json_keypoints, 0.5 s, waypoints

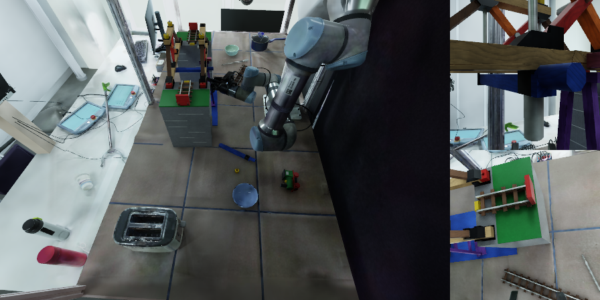R 459 -407 594, 19 20 -96, -6 -97 -22, 42. L 539 81 273, 90 -44 1, -44 -90 0, 31. Camera 384 1118 1019, 2 -57 -82, -100 -5 1
{"right": {"points": [435.5, -431.5, 708.9, 460.4, -377.2, 600.4, 456.6, -437.2, 587.0]}, "left": {"points": [431.1, 134.2, 270.8, 527.4, 58.1, 272.6, 550.1, 104.3, 272.6]}}

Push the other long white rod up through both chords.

{"right": {"points": [317.2, -507.8, 698.1, 349.2, -446.3, 595.4, 354.1, -505.8, 579.9]}, "left": {"points": [430.3, 133.7, 272.4, 526.9, 58.0, 273.0, 549.6, 104.6, 273.0]}}
